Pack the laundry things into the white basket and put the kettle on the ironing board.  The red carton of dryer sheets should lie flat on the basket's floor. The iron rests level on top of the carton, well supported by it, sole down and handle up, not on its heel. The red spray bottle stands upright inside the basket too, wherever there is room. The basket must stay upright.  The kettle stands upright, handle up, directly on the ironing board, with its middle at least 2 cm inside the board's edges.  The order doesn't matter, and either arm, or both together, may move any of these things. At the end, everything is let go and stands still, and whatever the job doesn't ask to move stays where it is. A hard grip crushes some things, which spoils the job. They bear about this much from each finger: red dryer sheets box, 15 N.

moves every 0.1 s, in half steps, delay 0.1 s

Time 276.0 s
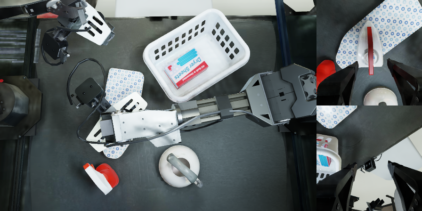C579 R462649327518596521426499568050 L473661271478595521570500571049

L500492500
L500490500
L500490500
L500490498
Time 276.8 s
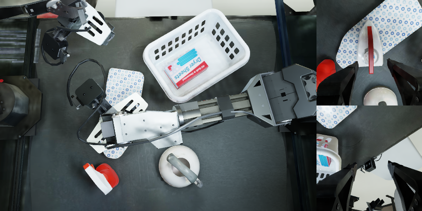C579 R462649327518596521426499568050 L473660271477595522570501571049

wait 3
L498522504500502500500
L498548506500504498500
L498562508
L496560510
L496552512500502498480
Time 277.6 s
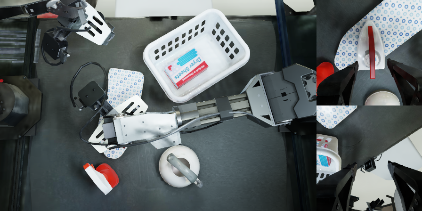C579 R462649327518596521426499568050 L472667271477595522571501570049

L498546512500502498480
L500536512500502496488
L500524512
L500522512
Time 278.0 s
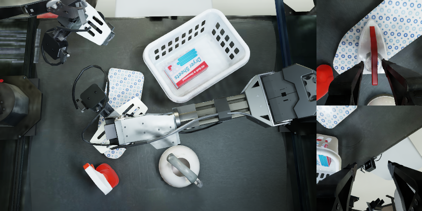C579 R462649327518596521426499568050 L472670271476595521571502571030

L500520512
L500522510500502496470
L500522512500502496470
L500514510500502498484
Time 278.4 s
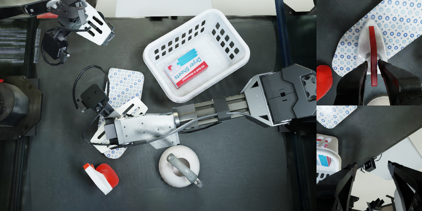C579 R462649327518596521426499568050 L472671271477595521571501570010

L500514506500502498490
L500514508500502498490
L498512506500502500490
L500486506500496498490
L500460506500492498490
L502424508500476500490
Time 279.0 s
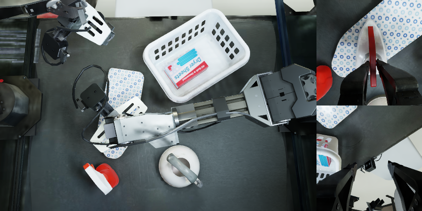C579 R462649327518596521426499568050 L472669272479595521568499573010

L502396506500464502490
L516386514498458504490
L528374526498456508490
L541390539496460510490
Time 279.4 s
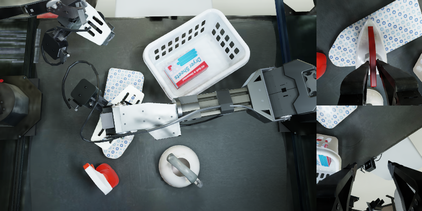C579 R462649327518596521426499568050 L474656274476596516550498587010

L551418547498462506490
L545442537498472506490
L549458537498472504490
L555466539498466504490
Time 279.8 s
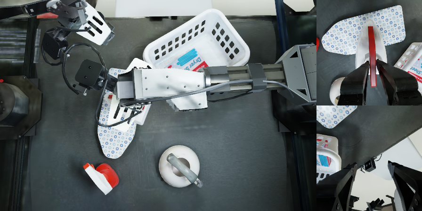C579 R462649327518596521426499568050 L483647283472596509529500596010

L549470537498470504490
L551474545498472504490
L555480545498468504490
L549482537498472504490
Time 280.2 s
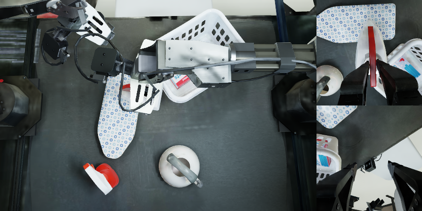C579 R462649327518596521426499568050 L492645292471596503510500599010

L551482539498472504490
L557482541498468504490
L550484535498472504490
L551486539496472504490
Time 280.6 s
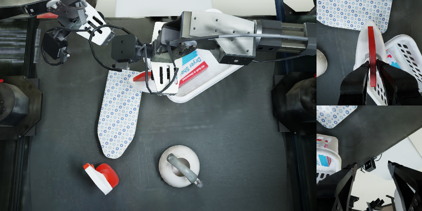C579 R462649327518596521426499568050 L501644300470595498492500600010

L555490541496468502490
L548490535498472502490
L551492537498472502490
L555496537498468502490
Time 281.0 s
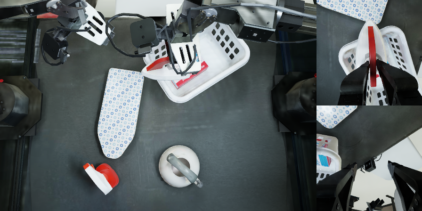C579 R462649327518596521426499568050 L509643307471595493476500597010

L552498531496472502490
L546504531496476500490
L538510523496478500490
L532512516496480500490
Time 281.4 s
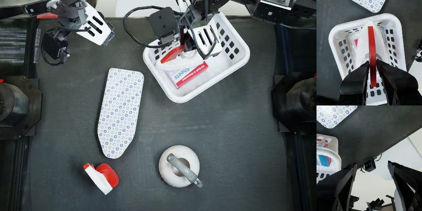C579 R462649327518596521426499568050 L518644314473596488460500592010

L526512512496482502490
L518506504496488502490
L510510498498490502490
L504514490496490500490
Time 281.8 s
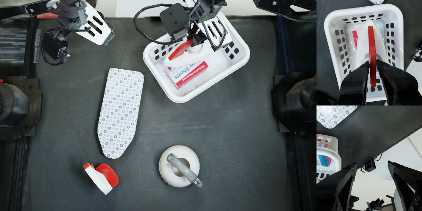C579 R462649327518596521426499568050 L521646317474595486453500588010

L502516490496490500490
L502516492496492502490
L502520494496492500490
L502522494498492500490
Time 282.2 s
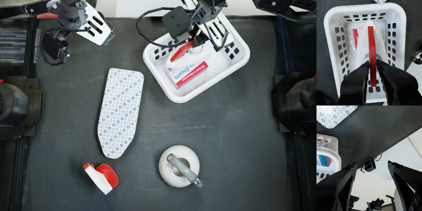C579 R462649327518596521426499568050 L522648318474595485448500585010

L500516492496494500490
L500512490
L500510490
L500508490
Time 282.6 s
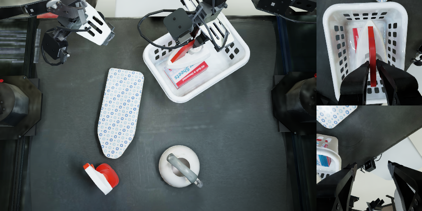C579 R462649327518596521426499568050 L522649318474595484447500585010

L498508490
L500508492
L498508494
L498504496
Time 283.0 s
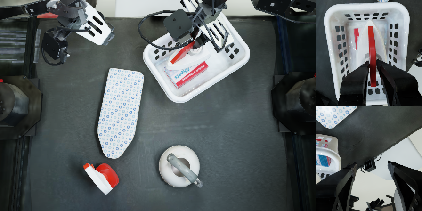C579 R462649327518596521426499568050 L522650317474595483447501585010

hold
hold
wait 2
R498498474496490500511 L502522498
R497500448490478500511 L506542498
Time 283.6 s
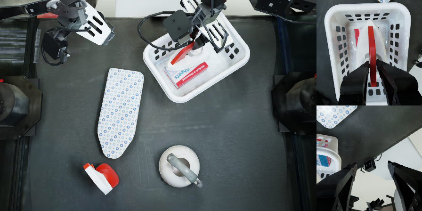C579 R462649325517597520423500563057 L523652317475595482446501584010

R497496424488472500507 L506556500
R495494412486472500500 L504560500
R495496428490478502500 L502548502
R493498428490478502500 L502542502
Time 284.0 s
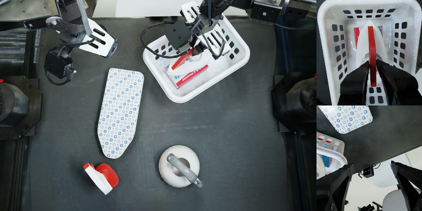C579 R463648313514598516414504550060 L523661316475595482446501584010

R491498422488472500500 L502542502
R493498432490478500500 L500534504
R493498428488478500500 L500530504
R491498422486472502500 L502530502
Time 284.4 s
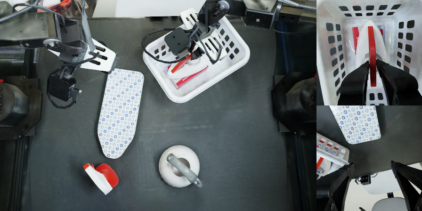C579 R463647301512599512406507535060 L523667316475595482446501584010

R493498432488478500500 L500524502
R493498426488478500500 L500518502
R493496422486472500500 L500516504
R493498432488478500500 L502514504
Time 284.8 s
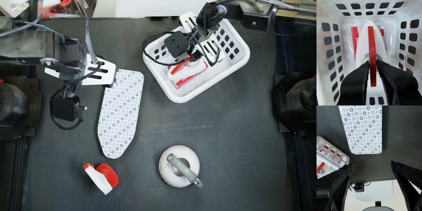C579 R463647289510599506402509516060 L523670316474595482446501584010

R493496428488478500500 L502512502
R495496424486472500500 L504512502
R495496432488476500500 L504512500
R495494426488478500500 L504512500
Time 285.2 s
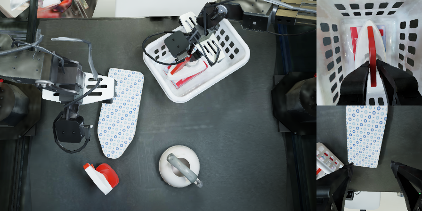C579 R463647277509600501400509500060 L523670316474595482446501584010

R497494422488472498500 L502510500
R501492430488478498500 L504512500
R501492426488478498500 L504510502
R501492422486472498500 L504510502
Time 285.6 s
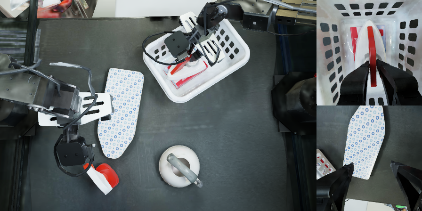C579 R463646264509599495403508479060 L523670316473595482446501584010

R501494430488478498500 L502510502
R501496424488478498500 L504512500
R501496420486474498500 L502510500
R503496428488478498500 L504510500
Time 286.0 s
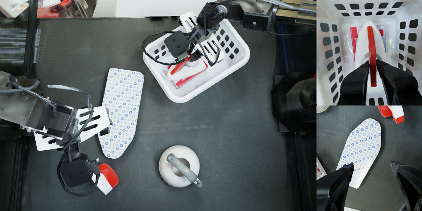C579 R463645254511599491407507464060 L523670316473595482446501584010

R501498426488478498500 L504510502
R503498422486474498500 L504510502
R503498428488478498500 L504510502
R503504434488482498500 L504512500
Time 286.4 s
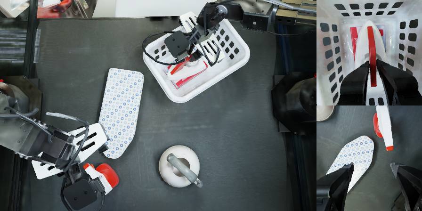C579 R463646241513598486415503448060 L523670316473595482446501584010

R503508444488482496500 L504510500
R503512452490484498500 L504510500
R501512458492486498500 L504510502
R498512470496492500500 L504510500
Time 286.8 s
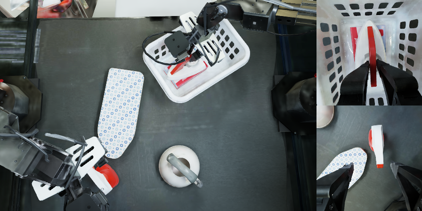C579 R464647234516597482421501439060 L523670316473595482446501584010

R496516482496494500500 L506512500
R498520490498494500500 L504512502
R498520492498494500500 L504510502
R496522492498494500500 L504512502
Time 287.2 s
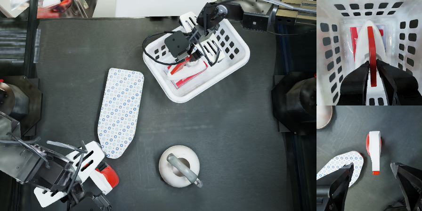C579 R464649233517597481424500435060 L523670316473595482446501584010

R498520492496494500500 L504512502
R498520490496494500500 L504510500
R498516494 L504512500
R498510496 L502510500
